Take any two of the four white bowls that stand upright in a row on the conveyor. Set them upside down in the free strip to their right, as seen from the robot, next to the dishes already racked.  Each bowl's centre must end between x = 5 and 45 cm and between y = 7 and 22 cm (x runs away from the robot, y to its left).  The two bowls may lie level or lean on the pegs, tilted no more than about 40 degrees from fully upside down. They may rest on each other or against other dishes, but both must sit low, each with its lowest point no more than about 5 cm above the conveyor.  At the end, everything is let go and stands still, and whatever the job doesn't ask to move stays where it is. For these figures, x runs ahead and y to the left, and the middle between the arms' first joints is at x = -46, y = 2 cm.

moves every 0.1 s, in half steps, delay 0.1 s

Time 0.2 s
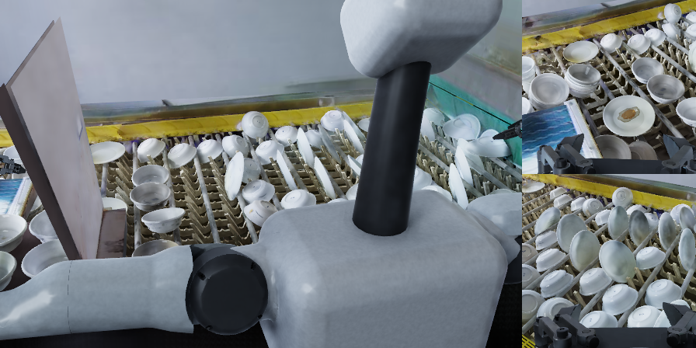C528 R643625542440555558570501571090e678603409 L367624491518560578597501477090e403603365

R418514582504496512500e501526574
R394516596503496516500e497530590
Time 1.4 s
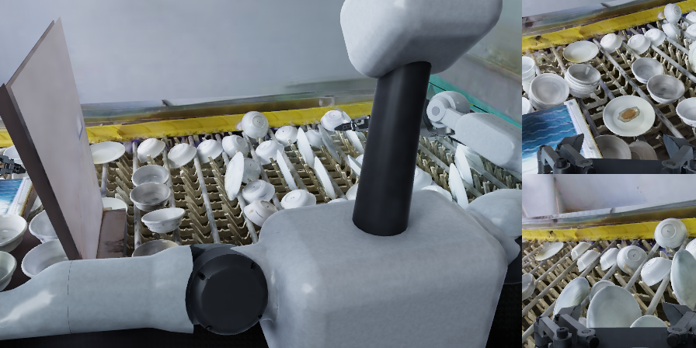C528 R546647590427541554567532567090e652626473 L367624491518560578597501477090e403603365

R248558452478490501500e375534591
R260558430478488497500e372528580
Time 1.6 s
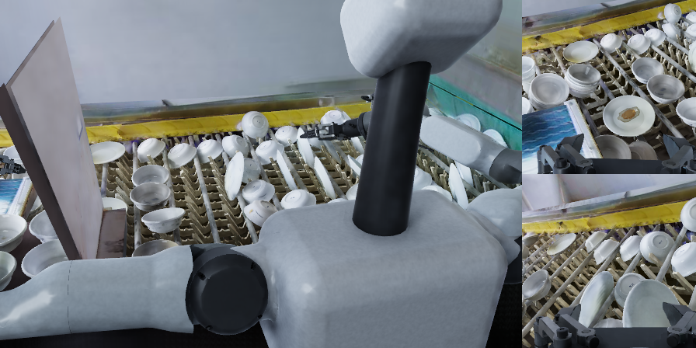C528 R522654587426545549566538565090e640629482 L367624491518560578597501477090e403603365

R271554409478486495500e370524566
R291548399482486492500e373520553
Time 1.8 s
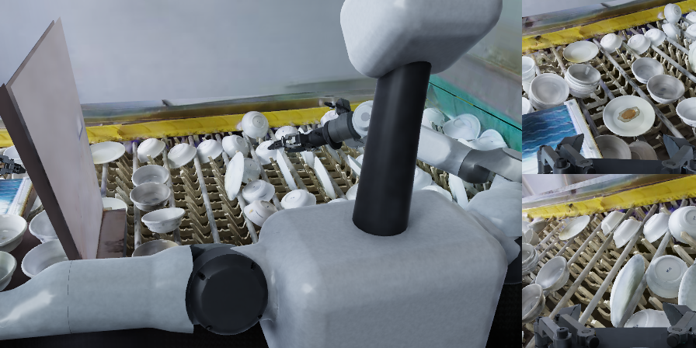C528 R501660579425550543565542564090e627632489 L367624491518560578597501477090e403603365

R311546389485486489500e379516540
R337538387487486489500e389512530
